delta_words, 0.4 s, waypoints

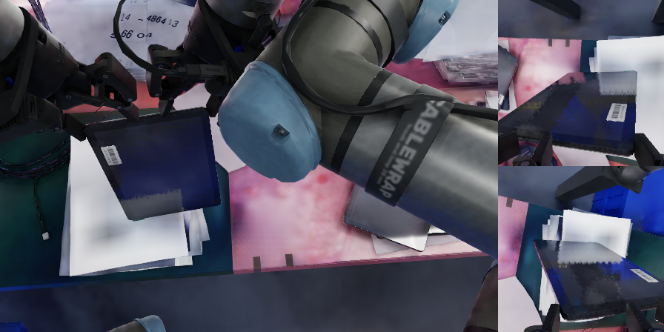R -78 459 324, -39 92 -9, -87 -40 -28, 61. L -179 462 301, 32 95 7, -94 32 -13, 74. Camera 826, 0 89 46, 100 0 0

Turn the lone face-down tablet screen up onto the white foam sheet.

R left 19 up 2 near 17 tipnear 2 cw 1 close 1 L left 17 up 2 near 13 tipnear 1 cw 1 tipright 1 close 1
